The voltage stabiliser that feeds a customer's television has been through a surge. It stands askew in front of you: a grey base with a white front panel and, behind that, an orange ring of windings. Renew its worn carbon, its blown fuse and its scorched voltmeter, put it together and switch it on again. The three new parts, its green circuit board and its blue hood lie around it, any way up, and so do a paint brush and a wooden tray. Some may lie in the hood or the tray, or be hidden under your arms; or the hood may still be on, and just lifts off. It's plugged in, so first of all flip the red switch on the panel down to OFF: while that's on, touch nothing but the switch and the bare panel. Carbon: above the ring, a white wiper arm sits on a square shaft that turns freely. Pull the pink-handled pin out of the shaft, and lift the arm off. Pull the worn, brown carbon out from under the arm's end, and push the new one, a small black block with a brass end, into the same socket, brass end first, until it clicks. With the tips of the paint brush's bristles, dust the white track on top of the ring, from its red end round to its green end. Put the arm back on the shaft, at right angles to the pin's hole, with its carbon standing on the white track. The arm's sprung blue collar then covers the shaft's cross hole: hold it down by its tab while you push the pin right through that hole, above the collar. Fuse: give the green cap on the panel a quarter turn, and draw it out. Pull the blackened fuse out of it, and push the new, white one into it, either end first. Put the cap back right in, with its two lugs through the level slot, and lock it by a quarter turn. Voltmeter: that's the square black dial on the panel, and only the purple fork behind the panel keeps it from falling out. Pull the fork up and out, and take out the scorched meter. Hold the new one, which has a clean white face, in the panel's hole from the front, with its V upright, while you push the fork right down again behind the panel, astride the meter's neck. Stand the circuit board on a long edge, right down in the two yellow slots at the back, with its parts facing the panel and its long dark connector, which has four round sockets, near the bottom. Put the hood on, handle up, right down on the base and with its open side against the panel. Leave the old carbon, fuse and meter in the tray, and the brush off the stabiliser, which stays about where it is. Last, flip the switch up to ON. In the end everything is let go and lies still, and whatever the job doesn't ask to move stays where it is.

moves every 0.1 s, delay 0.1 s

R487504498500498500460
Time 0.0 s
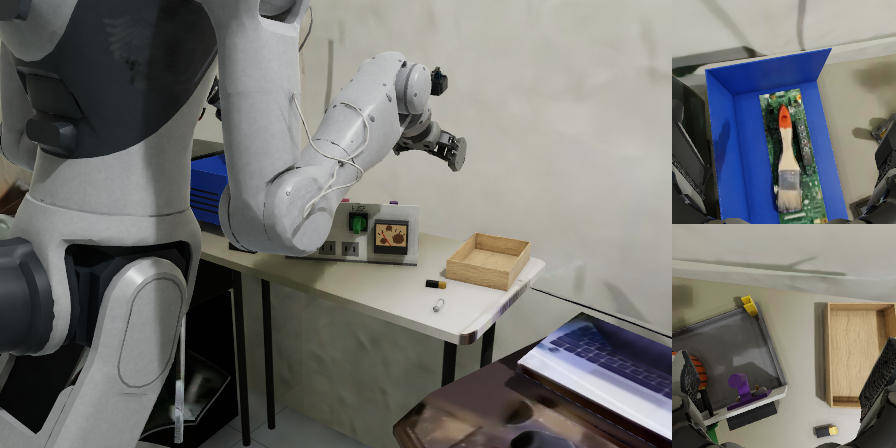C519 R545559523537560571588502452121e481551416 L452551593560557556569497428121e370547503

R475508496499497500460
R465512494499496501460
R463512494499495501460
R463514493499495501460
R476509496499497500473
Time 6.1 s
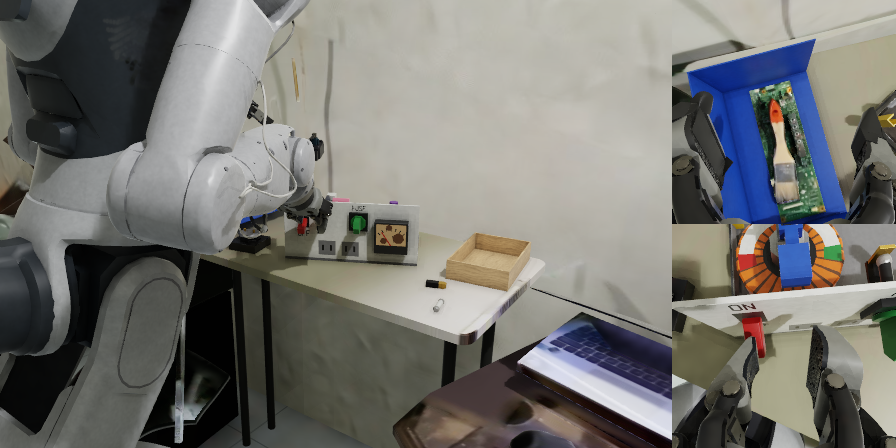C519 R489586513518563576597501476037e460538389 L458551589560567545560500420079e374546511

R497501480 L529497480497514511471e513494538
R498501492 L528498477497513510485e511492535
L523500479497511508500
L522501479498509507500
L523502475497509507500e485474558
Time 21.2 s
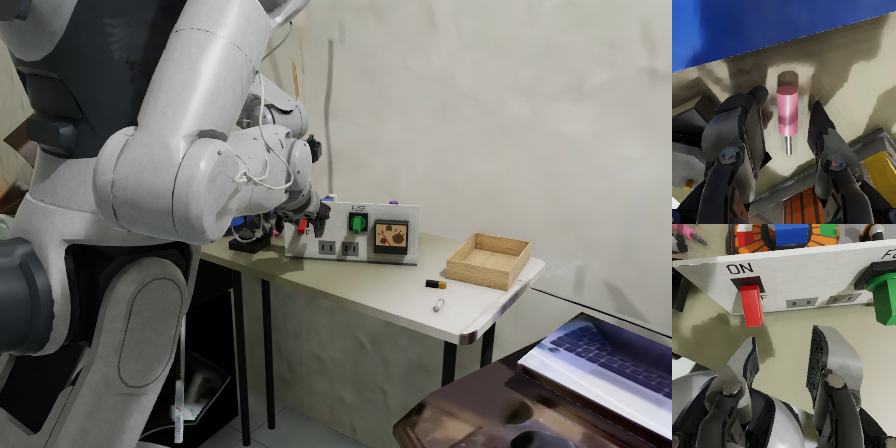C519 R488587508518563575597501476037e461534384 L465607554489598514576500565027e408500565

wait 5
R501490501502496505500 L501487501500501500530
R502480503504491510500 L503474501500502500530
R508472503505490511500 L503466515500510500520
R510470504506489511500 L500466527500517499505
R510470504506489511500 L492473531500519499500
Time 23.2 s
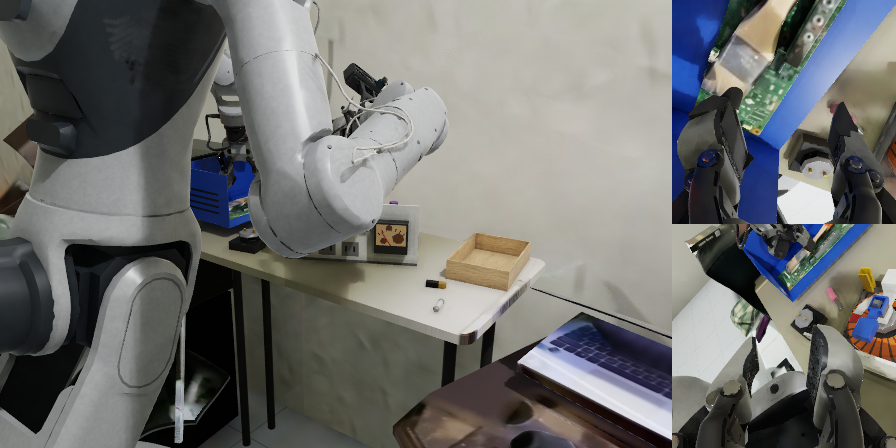C519 R491547512439526575572559538037e497539393 L447586572503599514599499485057e385475574

R507480504504491509500 L487494510502517501500
R505487503503494506500 L491496506501512500500
R503494502501497502500 L490498504500514501500e505480497
L491498504499518500500e507477496
L492498505500512501500
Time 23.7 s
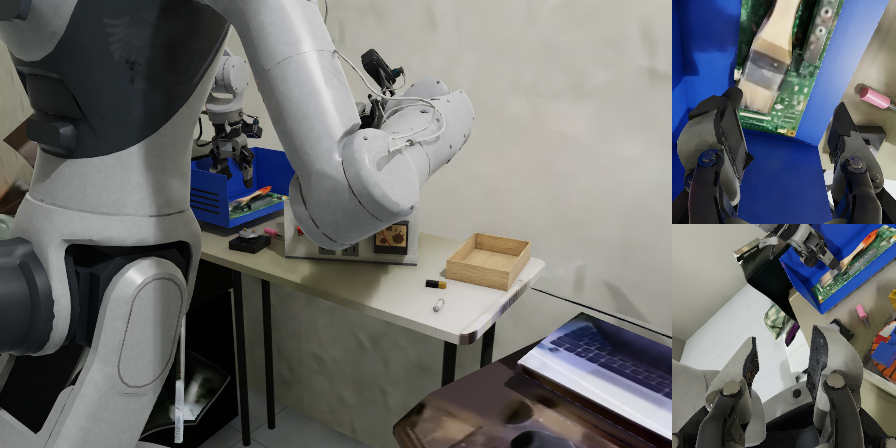C519 R493541513431517570562563547037e505539398 L442585575508599513590499457057e386464573

L492498505501509501500
L494498503500512500500
Re504497497 L493498503500512500500
Re504496497 L493498503500512501500
L493499502500513501500
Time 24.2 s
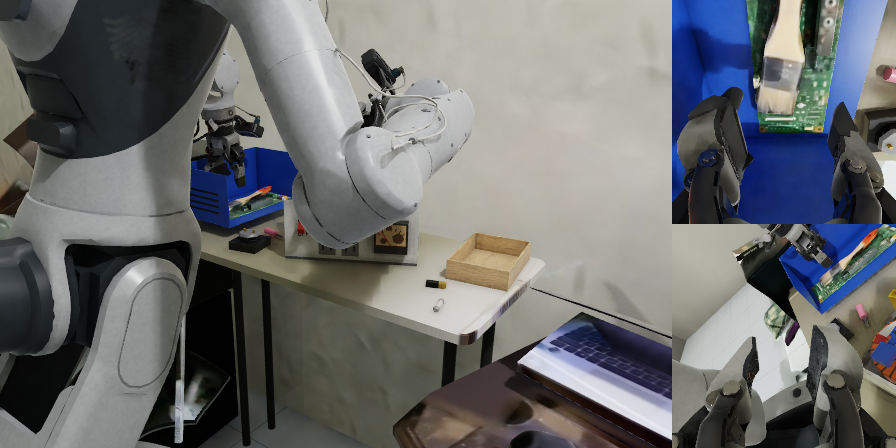C519 R493541513430517570562563546037e505538398 L439585577509599511580499440057e387459572

L493499503500513500500
L495499502500507500500
L498499502
L500499500
hold
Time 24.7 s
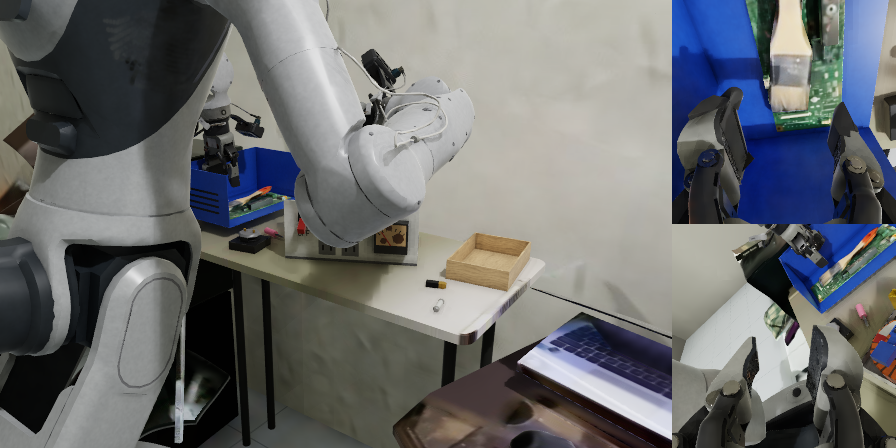C519 R493541513430517570562563546037e506538397 L437585578510599510572500431057e387458572

hold
L501510500
L502519501
L501518500
L501514500
L502513501
L502512501
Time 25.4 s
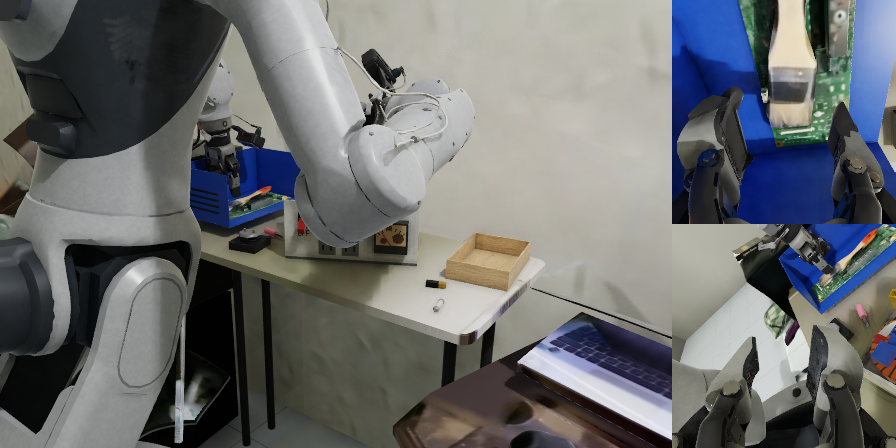C519 R493541513430517570562563546037e506538397 L437592578510599510573500431057e390462573

L502510501
L502506500
L502505500
L502506501
L502508501
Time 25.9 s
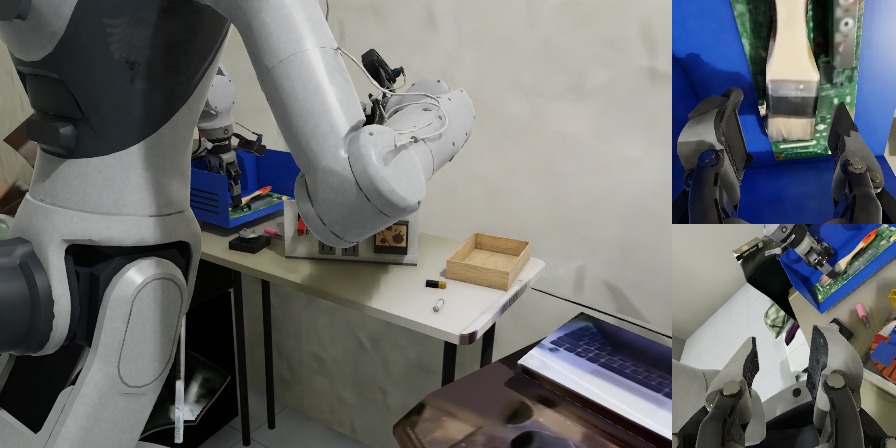C519 R493541513430517570562563546037e506538397 L438596578510599510572500431057e392465573

L501508500
L501505500
L501502500
L502500500
L502500500500501500460
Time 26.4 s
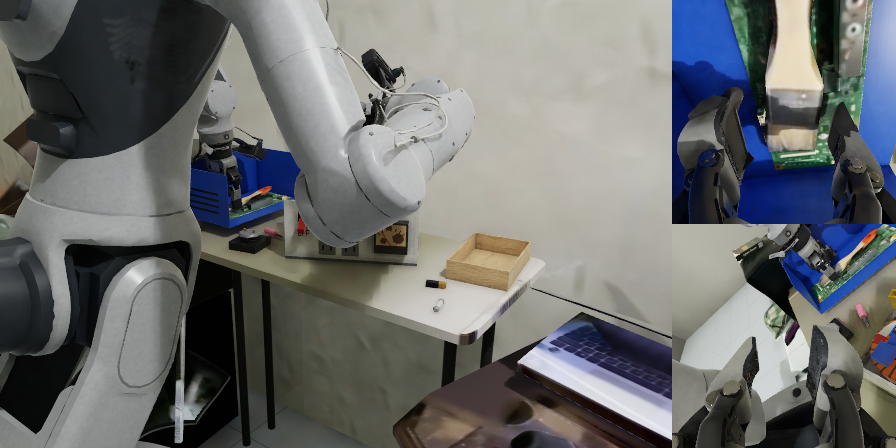C519 R493541513430517570562563546037e506538397 L437598578510599510572500431057e393467573

L502500500500501500460
L501500500500500500460
L500500500500500500460
L500500500500500500460
L500500500500500500460
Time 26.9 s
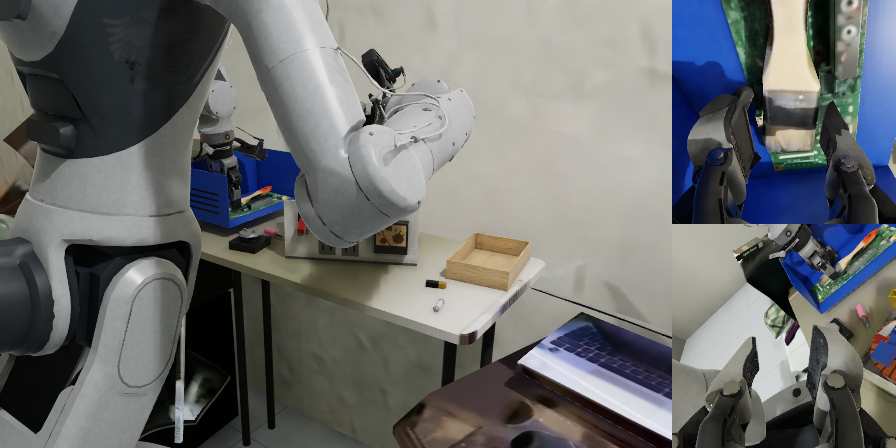C519 R493541513430517570562563546037e507538398 L438598578510599510572500430045e392466573

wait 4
R510493502502500503524 L500487500
R520487504503500505524 L500474500
R535480507504500507516 L505467497498503495490
R543473509505500509500 L508468492495506490490
R542475509504501508500 L507478491494507489490
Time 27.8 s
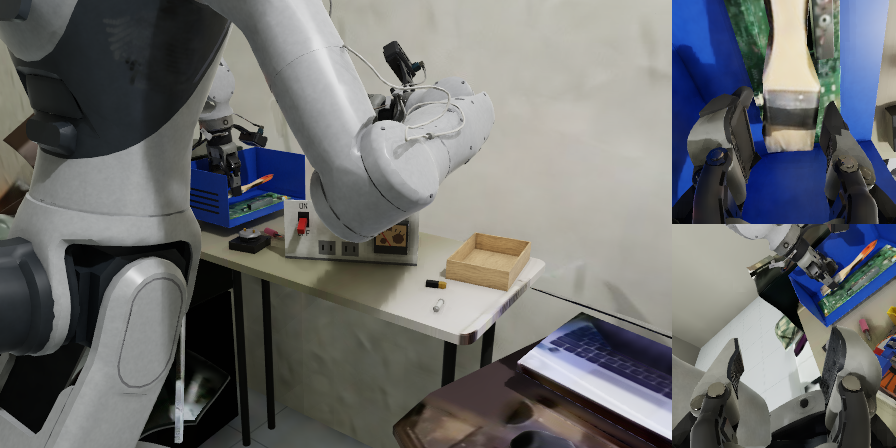C519 R504533515429504570554567551060e512537402 L440587576517598505568492427045e387460572

R536479508503501506500e525488512 L507487492495506490490
R531482507503500506500e523487510 L505492491495506491490
R530484506503500505500 L509490488494508488490
R527485506503500505500 L512488486493509486490
R516491504502500503500 L518483484493508487490
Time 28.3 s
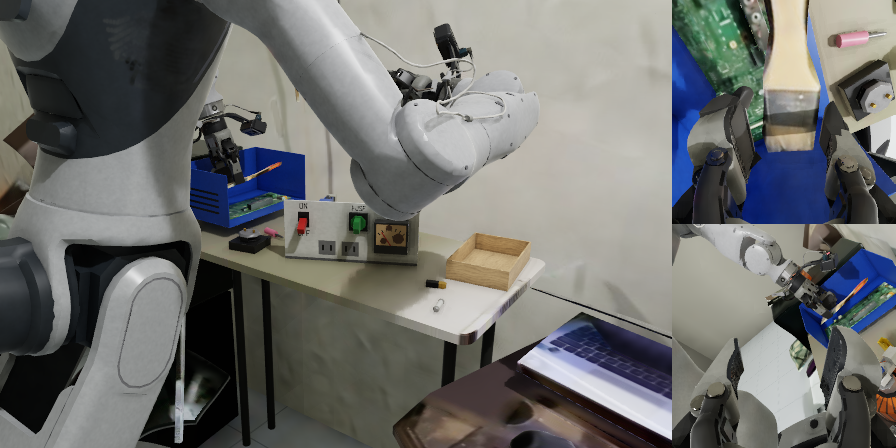C519 R520523518429492570546570555060e521533407 L444582570537592490553471420045e378458572

R505497502e509492499 L522480484494508487490
Re507491494 L518484489496506491490
L517484491497504493490
L523480487496505492490
L528476485495506490490
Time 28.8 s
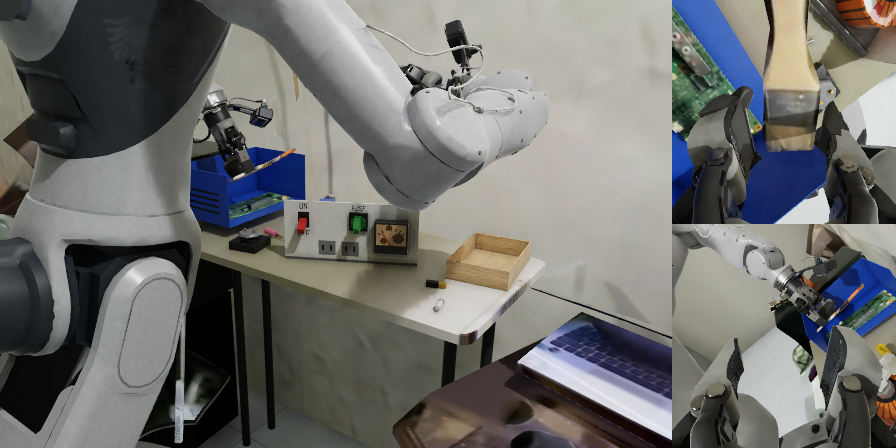C519 R521522519429491570546570555060e524530408 L454573563550584478538456419045e375458572

L517485491497504494490
L517485492498504494490e506496499
Re504495497 L522481487496505493490e508496500
Re504494496 L527476486496506491490
L517485492497504494490
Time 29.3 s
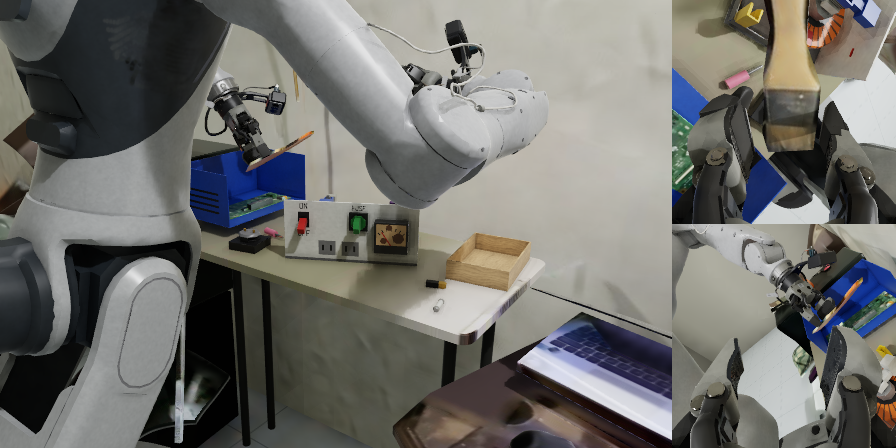C519 R521522519429490570546570555060e525530408 L465563556558575467523446419045e377457572

L517486491497504494490
L522482487496505492490
L528476484495506491490
L517485491497503494490
L517486490497504494490
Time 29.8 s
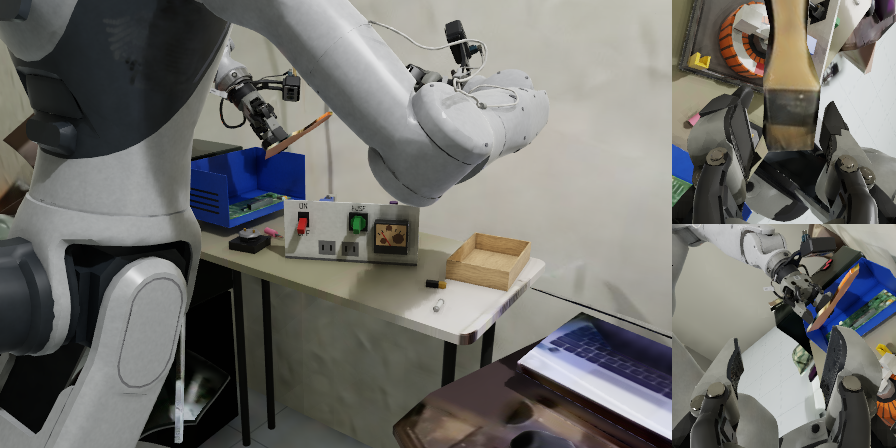C519 R521522519429491570546570555060e525529407 L474555551563565458510439421045e381458572

L521482486496505492490
L527477485496506491490
L518485491497504494490
L518485490497504494490
L521482486496505492490
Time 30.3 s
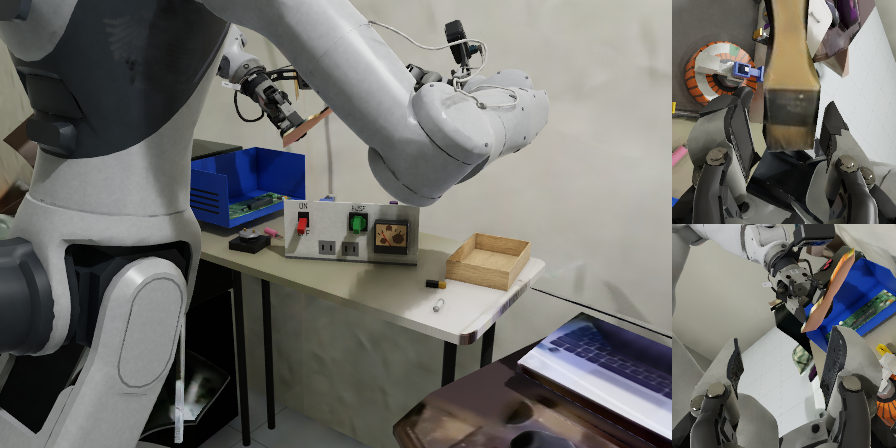C519 R521522519429491570546570555060e525529407 L483547545566554448496434425045e385459572

L527477483495506491490
L517486490497503494490
L517488487497504494490
L520485481495506491490
L524482478494507490490
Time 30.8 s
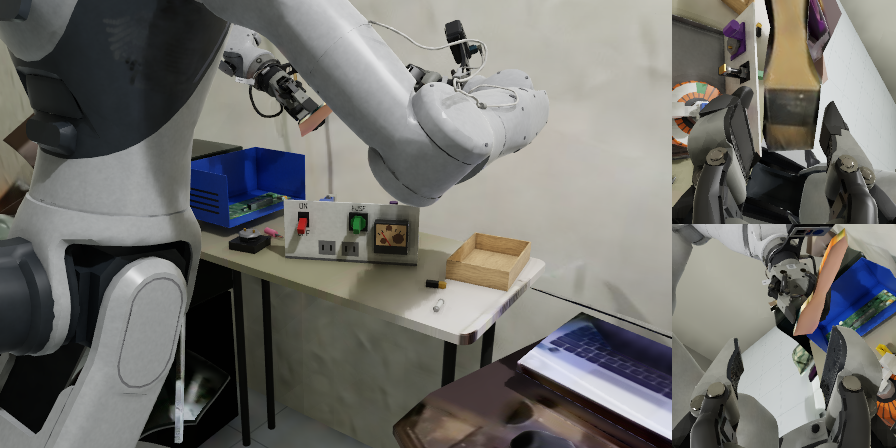C519 R521522519429491570546570555060e525529407 L494539537567540438479430432045e391462572

L520487477495506491490
L518490477495505491490
L514492479496505492490
L512494484497504494490
L508496490498502497490e501516501
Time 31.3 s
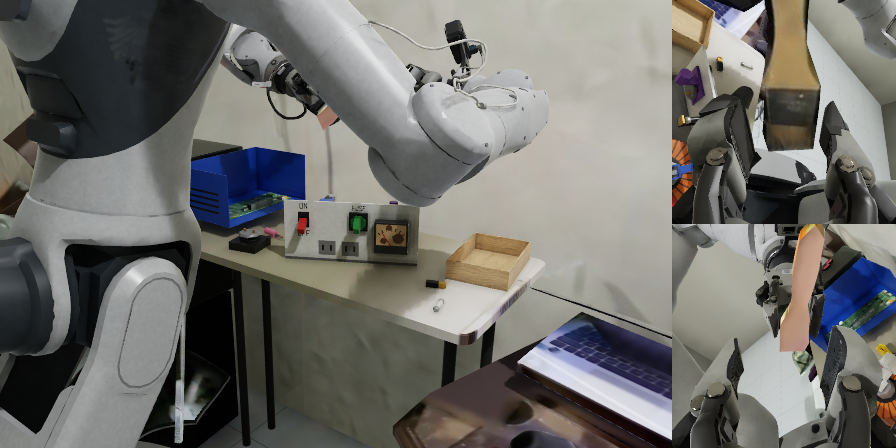C519 R521522519429491570546570555060e525529407 L501534527565526429463429440045e398468572

L507497492498502497490e499517502
L506496493497502496490
L506496492498502497490
L505497493499501498490
L505496494499501497490e500511500
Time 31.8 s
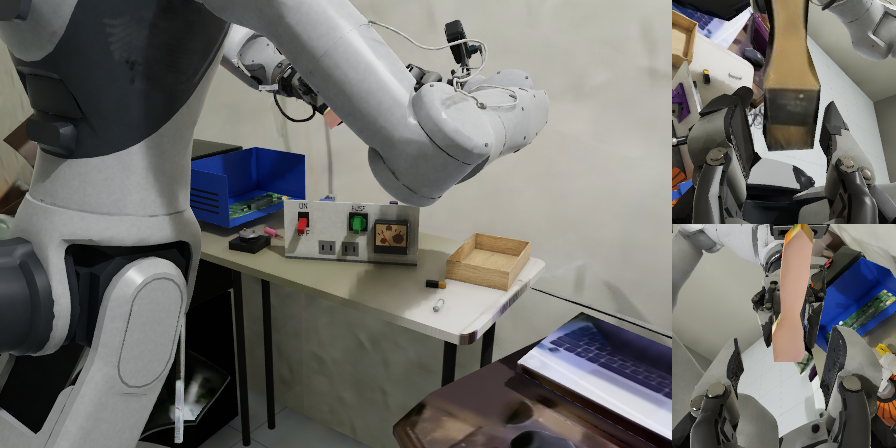C519 R521522519429491570546570555060e525529407 L504533523564522426458429443045e400474572

L505497494498501497490e499514500
L505497495498501498490
L504498496499501498490
L502498497
hold
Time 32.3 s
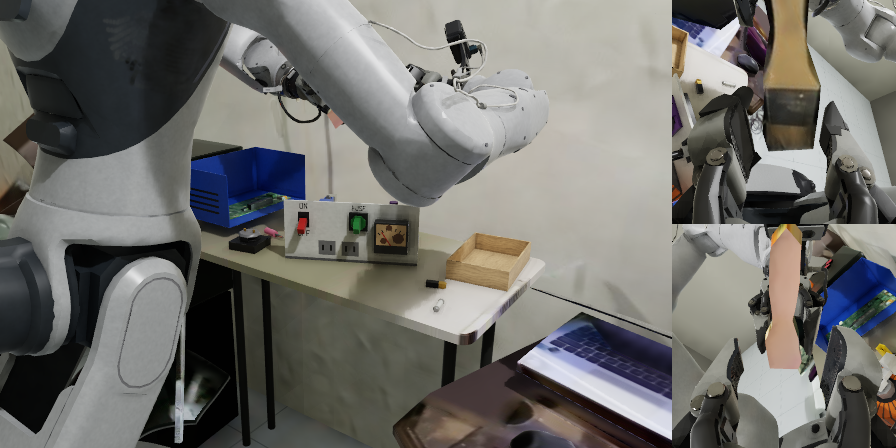C519 R521522519429491570546570555060e525529407 L505532520563518424454430445045e400477572

L501498500
L501498500
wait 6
R493500506499503500492
R488499510499506500492
R488500507499504500495
R490501506
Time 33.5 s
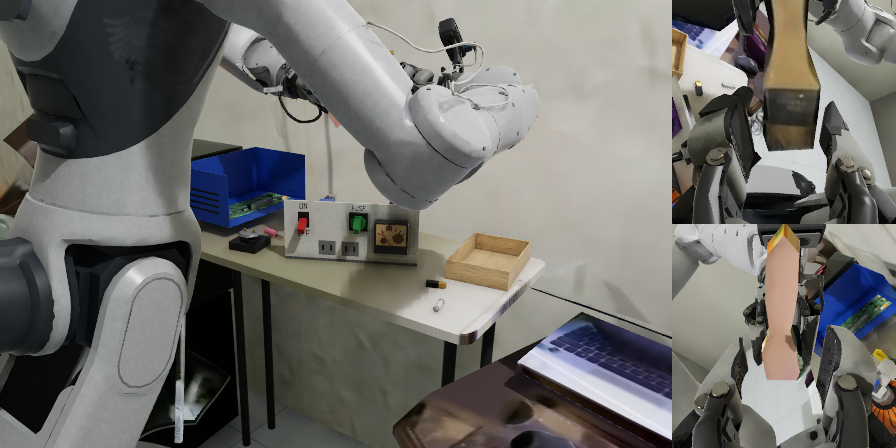C519 R518522522433492574549570552053e524530406 L506532520563518425454430445045e400477572

R492500507
R492500507
R495499505e494507504
R496500504e494507504
R495499505
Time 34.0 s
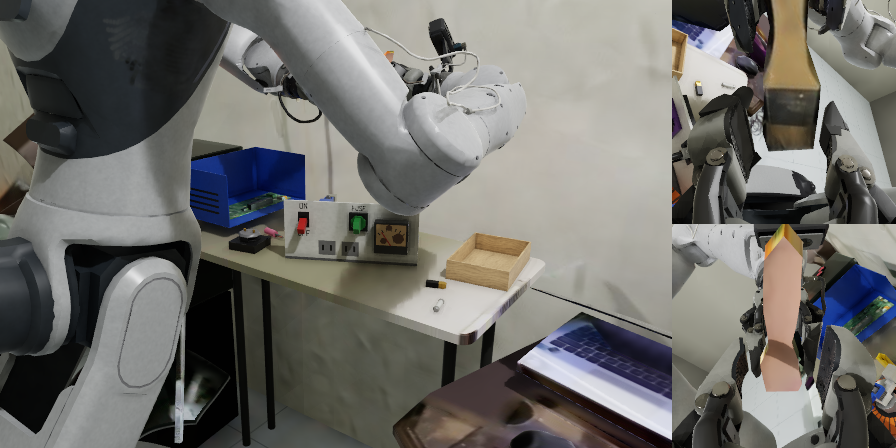C519 R515521524433492574549570552053e522532408 L506532520563518425454430445045e400477572

R495500505
R495499506
R495500505
R497499503
hold
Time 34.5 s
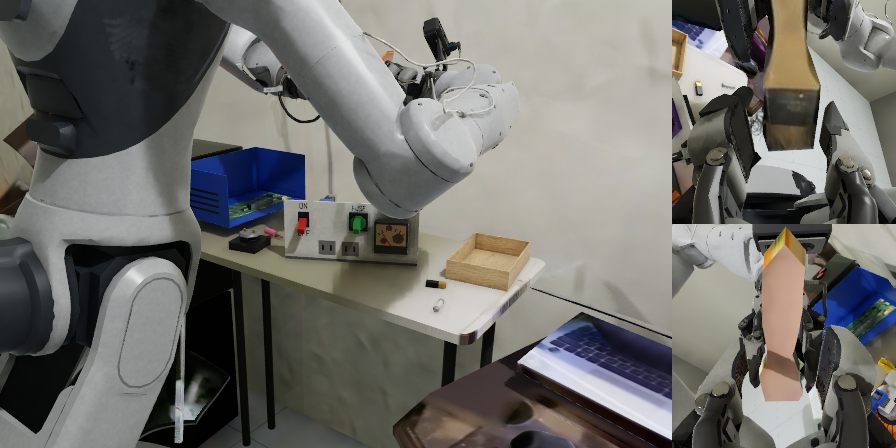C519 R513521526433492574549570552053e521533409 L506532520563518425454430445045e400477572

R499500501500501500460
R499501501500501500460
R499501500500500500460
R499501500500500500465
R499501500500500500465
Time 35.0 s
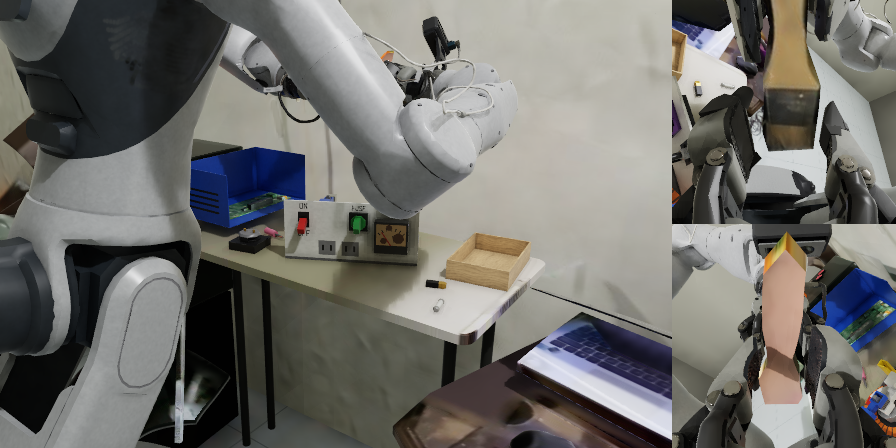C519 R513521527434492575550570551035e521533409 L506532520563518424454430445045e400477572

R499501500500500500465
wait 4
L500500500500500500514
L500500500500500500513
L500500500500500500512
hold
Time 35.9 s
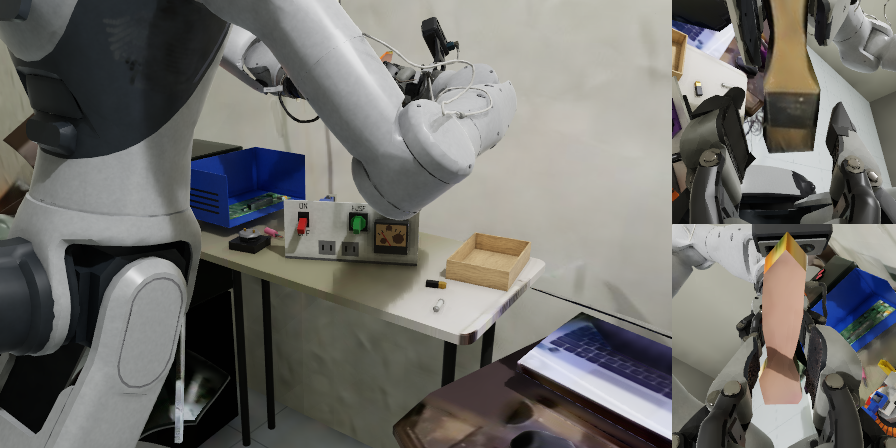C519 R513521527434492575550570552035e521534409 L506532520563518425454430445056e400477572

hold
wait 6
L492498509
L485496518
L481504527505498502500
L481512528509497503500
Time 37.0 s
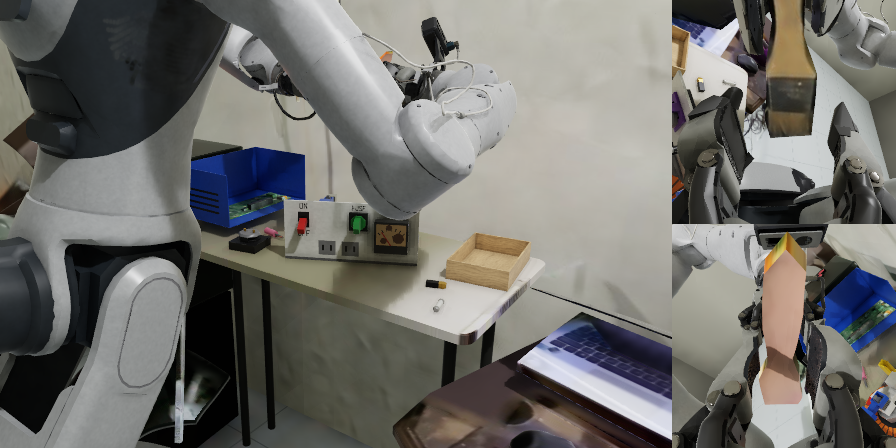C519 R513521527434492575550570552035e521534409 L501532526564520425455431443057e396476573

L486521522513497504500e480499503
L492528516516496505500e486500502
L495528511516496505500
L495528511517496505500
L495529512517496504500
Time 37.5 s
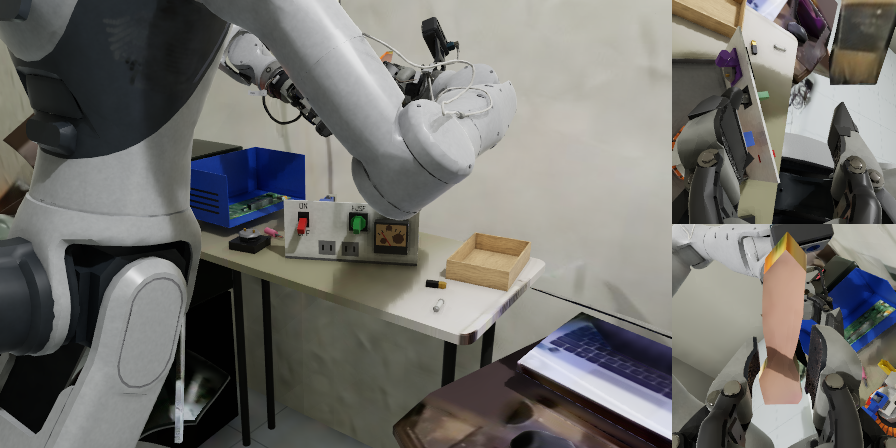C519 R513521527434492575550570552035e521534409 L497545536566545440466447422057e390474574

L494529511517496504500
L494530511517496505500
L495529510516497505500
L495529510516497505500
L495529510516496505500
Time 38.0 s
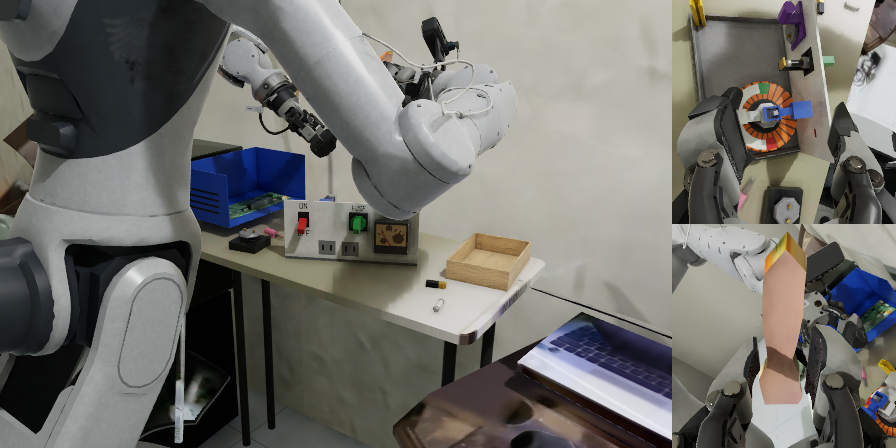C519 R513521527434492575550570552035e521534409 L495560543565566463476471407057e391471574

L496518504510498503500
L496515502508499503500
L497517507510498503500
L496518505509498503500
L497513503506499503500
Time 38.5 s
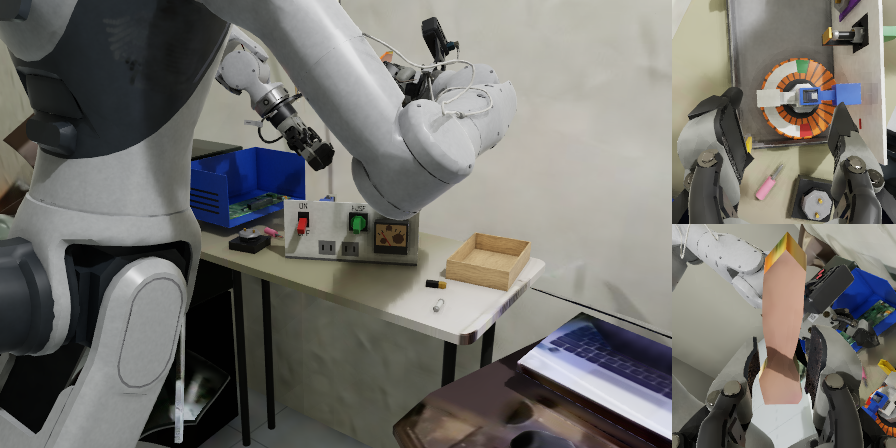C519 R513521527434492575550570552035e521534409 L494569547563574479482488402057e395471573

L497511501505499502500e509498498
L498510502505499502500
L497509502504500502500
L498507503504500502500
L498507504504499501500
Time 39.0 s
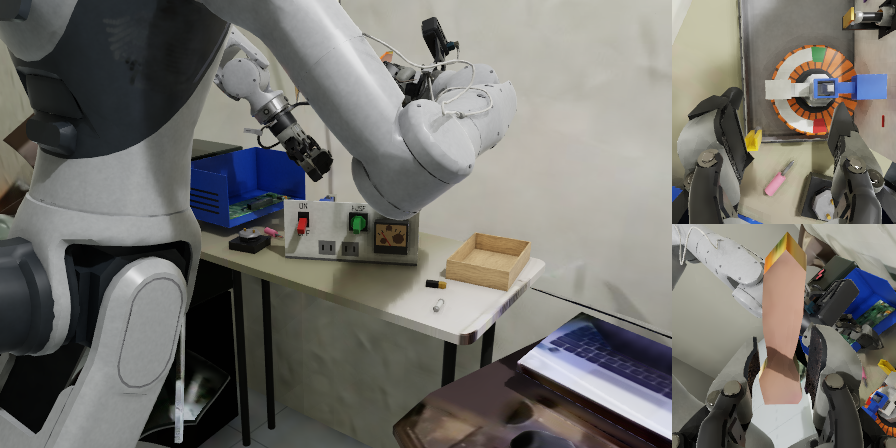C519 R513521527434492575550570552035e521534409 L493573548561578486483495402057e399471572

L499507503504499501500
L498508501504499501500
L498505499
L498503498
hold
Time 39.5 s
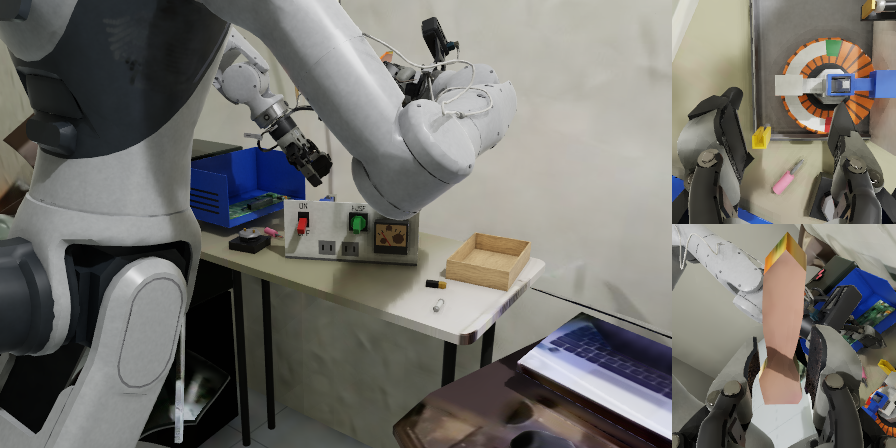C519 R513521527434492575550570552035e521534409 L493575549561579491485500401057e401472572

hold
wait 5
L505508500496501501477
L509514500494501502477
L509513502495500501484
L508510500497500500500
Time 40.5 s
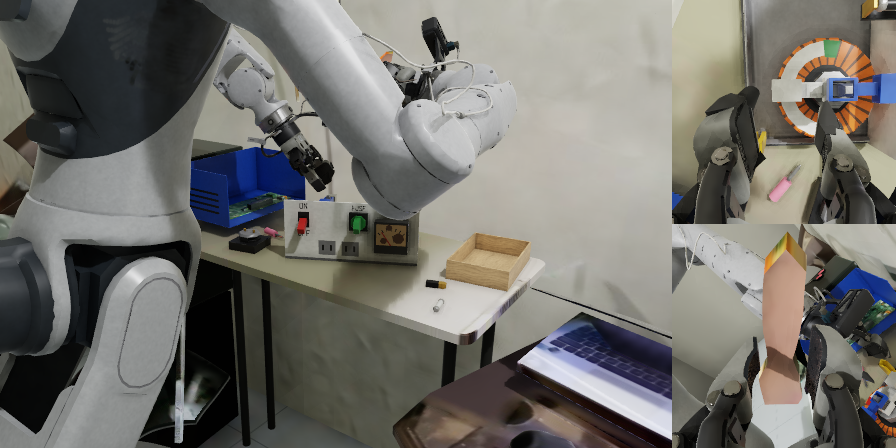C519 R513521527434492575550570552035e521534409 L495580549559580485483494402035e403474571

L508509499
L507507498498500500500
L505504498
L505504500
L505504499
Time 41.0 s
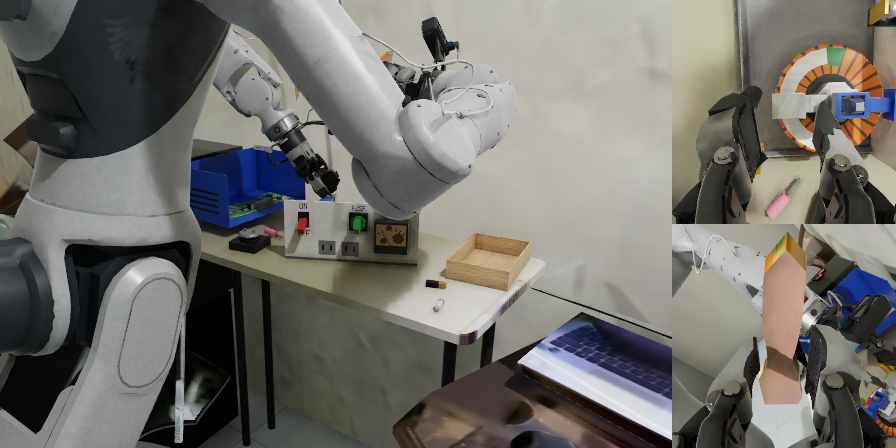C519 R513521527434492575550570552035e521534409 L497583548558580484484492402034e405478570

L505505498
L506505498
L505503498
L503500499
L502499500
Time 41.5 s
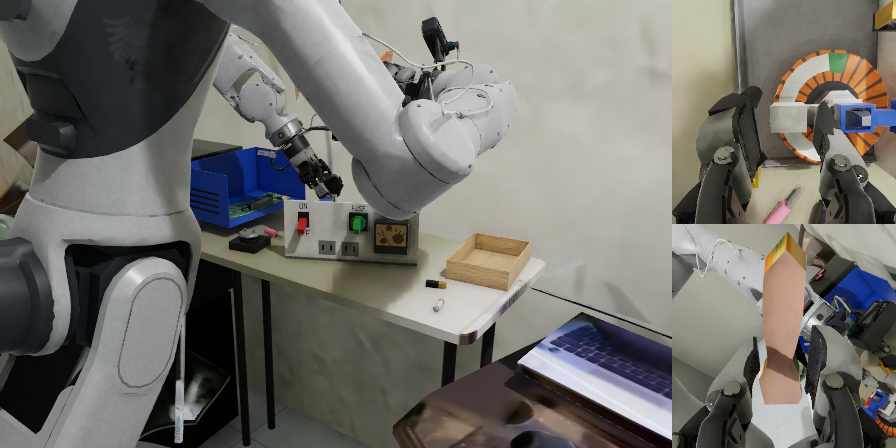C519 R513521527434492575550570552035e521534409 L499586548558580484483492402034e407480569

L501499500500500500466
L501499500500500500466
L501499500500500500475
L501498500500500500475
L501498500500500499475
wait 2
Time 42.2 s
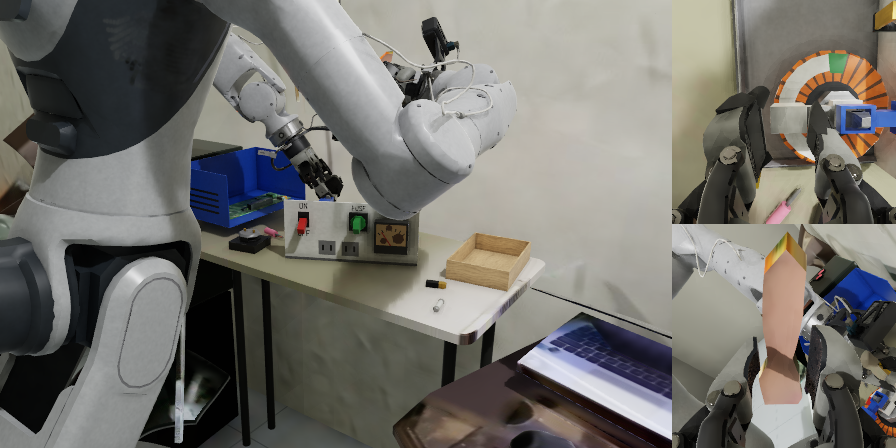C519 R513521527434492575550570552035e521534409 L499586548558580484483492402025e407480569

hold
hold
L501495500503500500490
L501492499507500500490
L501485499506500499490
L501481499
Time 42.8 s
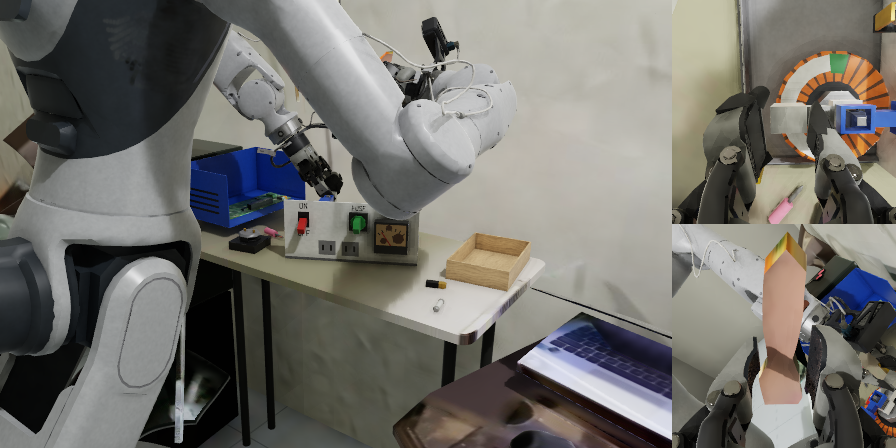C519 R513521527434492575550570552035e521534409 L499583548559580489484499401025e407477570

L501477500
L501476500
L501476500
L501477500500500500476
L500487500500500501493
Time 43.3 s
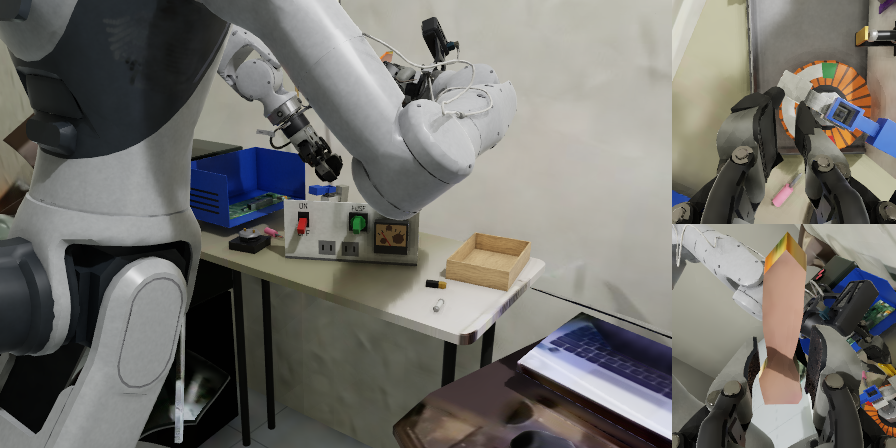C519 R513521527434492575550570552035e521534409 L499572547559580489484499401000e405471570

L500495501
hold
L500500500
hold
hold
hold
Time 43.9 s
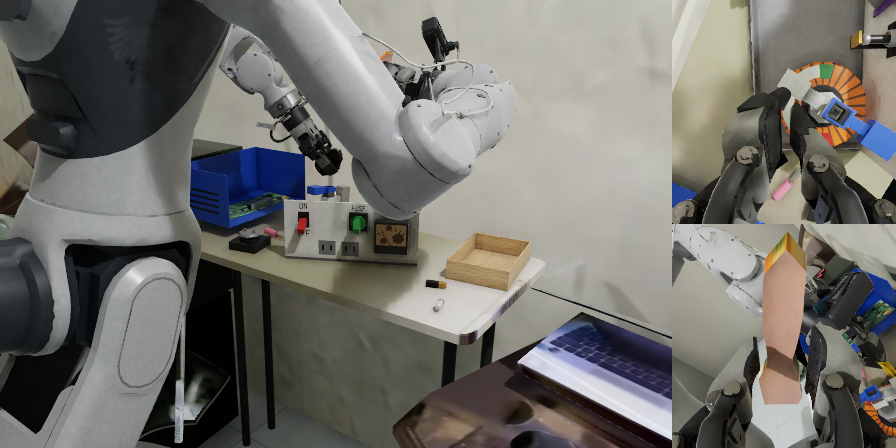C519 R513521527434492575550570552035e521534409 L499571548559580490484499401000e404469570

L496493503500496499540
L492486505500491499540
L494489500500486498540
L498496495501484498522
L498502489500484499509
L499503488499484499500
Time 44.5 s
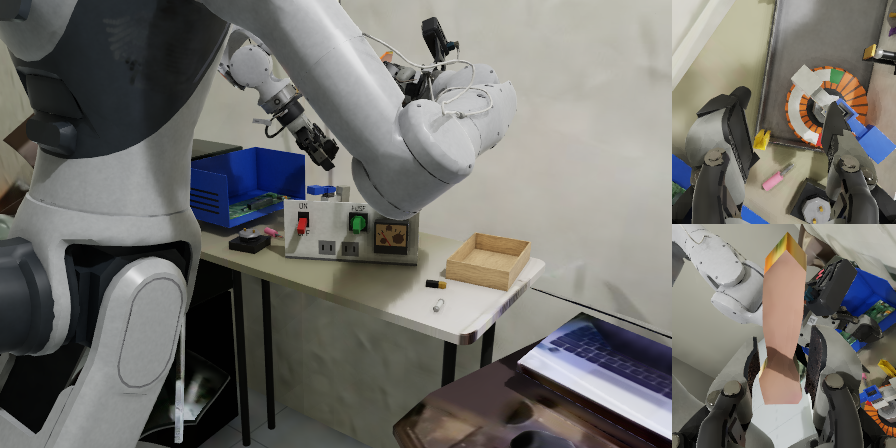C519 R513521527434492575550570552035e521534409 L497567549561579507509501400049e402470571

L500502487499483498500
L500502487500483498500
L500503486499484498500e513519496
L500503487499484498500e514521494
L500504489500483499500
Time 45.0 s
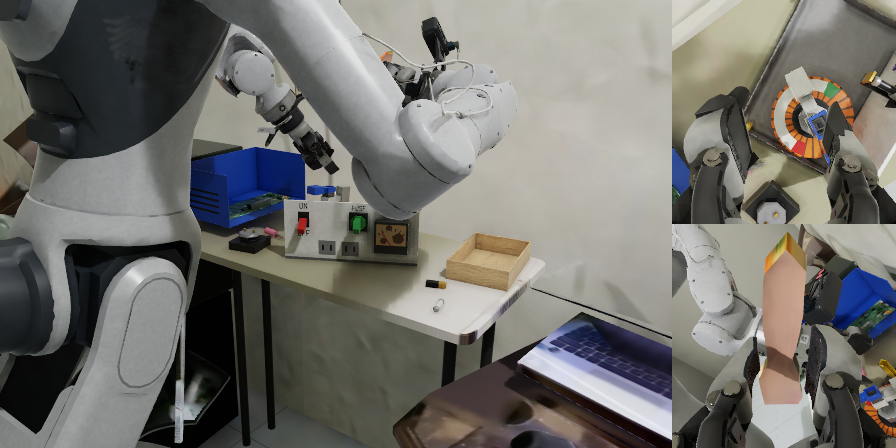C519 R513521527434492575550570552035e521534409 L497568545559576527540501408049e408477569

L500504488499483499500
L503506492501484499500
L505506499503485499500e535493480
L504506498502490499500
L504505499501494499500
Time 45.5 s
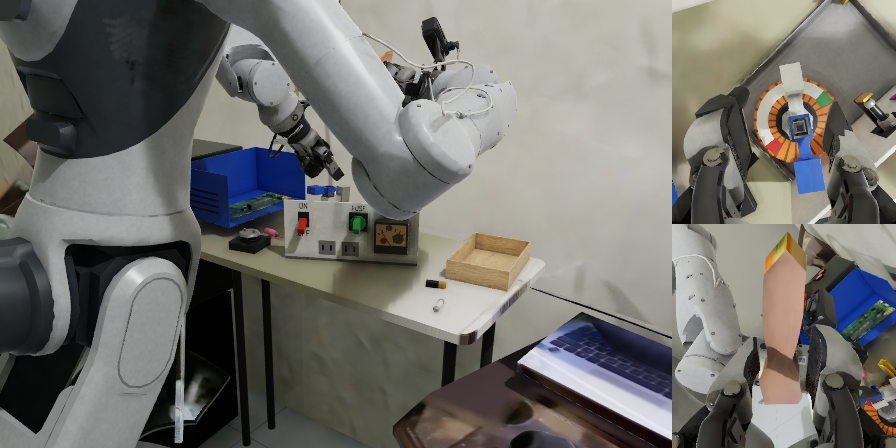C519 R513521527434492575550570552035e521534409 L498570541551575542563500423049e421478562

L503507499500493500500e513502491
L504507499500493500500e516500488
L505505500501493499500
L504505501501493499500
L502505499500497500500e509498492
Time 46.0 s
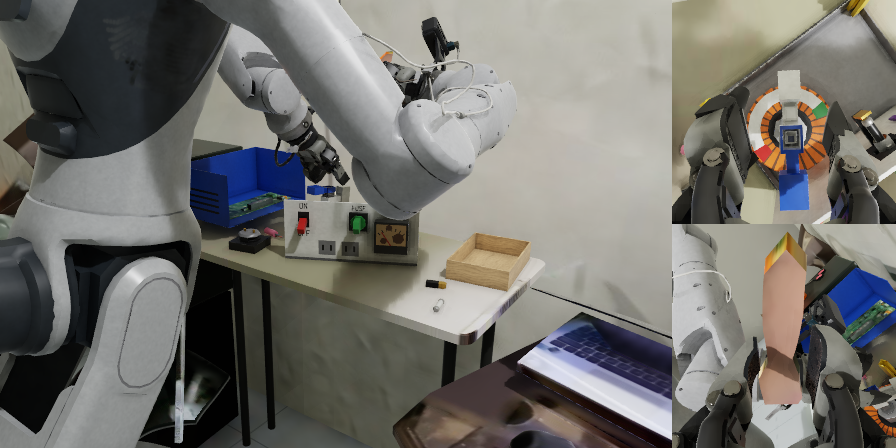C519 R513521527434492575550570552035e521534409 L500573541546574548573499432049e427479558

L500502499e507492494
L500499502
hold
hold
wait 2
L502507505500500500487
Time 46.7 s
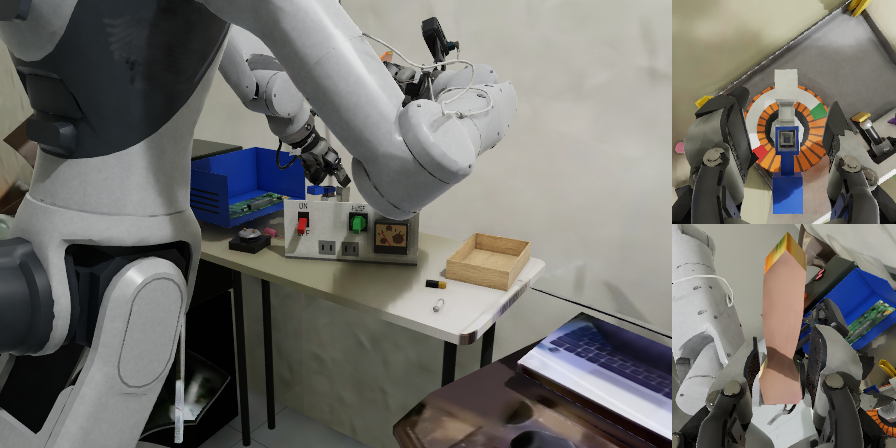C519 R513521527434492575550570552035e521534409 L500574541546574548573499432049e429478556

L504512508500500501487
L503512508500499501491e512491489
L504510505e515487486
L505506507
L504506507
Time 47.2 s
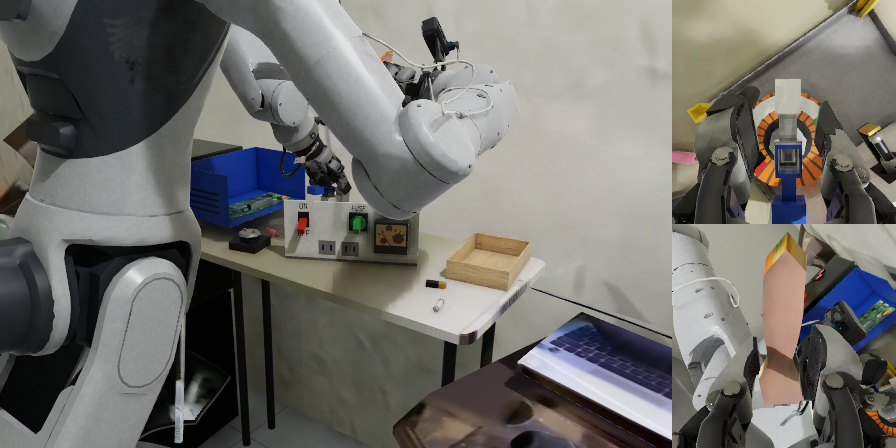C519 R513521527434492575550570552035e521534409 L502579544545575548573499432037e433476553

L502504504e509491490
L502505502e510490489
L503503505
L503505506
L503505504
